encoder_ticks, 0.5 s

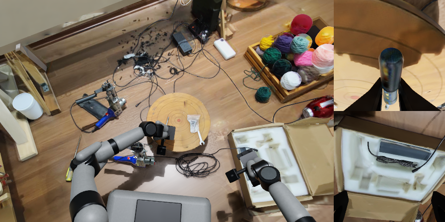R joints -68 100 -82 -127 -28 0 -60, 291 -378 325, 10 -22 -97, 90 43 -1, 89. L joints -45 22 -62 -84 -75 -34 -59, 489 -8 174, 33 -3 -94, 10 99 1, 17. Camera 61 -25 1324, 43 1 -90, 6 -100 1
1270,3185,1119,605,1733,2047,1364,89,1535,2294,1345,1093,1199,1663,1382,17

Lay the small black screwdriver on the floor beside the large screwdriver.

1270,3185,1119,605,1733,2047,1364,89,1404,2439,1377,834,1456,1680,1193,0
